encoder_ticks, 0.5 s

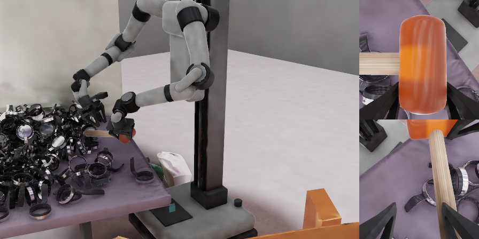R joints -16 44 -33 -88 -14 -28 -83, 392 -129 180, -39 49 -78, 78 63 0, 54. L joints -15 38 -49 -101 -31 -8 -75, 343 20 152, -35 -36 -87, -72 70 0, 49. Torso joints 551. Base. Camera 967 1544 827, -47 -81 -34, -86 50 0
1871,2547,1671,1048,1890,1730,1099,54,1876,2486,1488,897,1697,1953,1196,49,551,0,0,2048

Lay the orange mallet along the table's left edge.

1874,2614,1632,948,1894,1890,1205,50,1945,2721,1598,839,1872,2012,1363,4,551,0,0,2048
